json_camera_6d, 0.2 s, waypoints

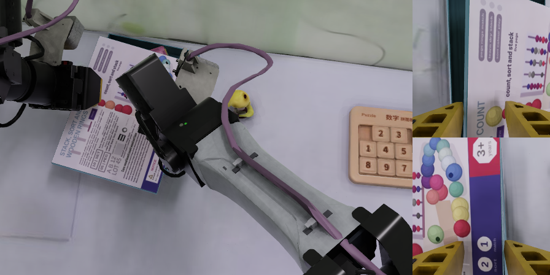R -53 -30 789, -14 -16 98, 92 34 19, 33. L -188 -72 788, 40 2 92, 91 7 -40, 34. Camera 817, 0 -35 -94
{"right": {"position": [-0.053, -0.030, 0.789], "rotation": [0.365, -0.926, -0.097, 0.920, 0.343, 0.188], "gripper": 0.033}, "left": {"position": [-0.188, -0.072, 0.788], "rotation": [0.074, -0.997, -0.012, 0.914, 0.073, -0.399], "gripper": 0.034}}

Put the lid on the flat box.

{"right": {"position": [-0.065, -0.079, 0.784], "rotation": [0.355, -0.922, -0.155, 0.908, 0.299, 0.294], "gripper": 0.034}, "left": {"position": [-0.167, -0.101, 0.798], "rotation": [0.073, -0.997, -0.016, 0.893, 0.072, -0.444], "gripper": 0.034}}
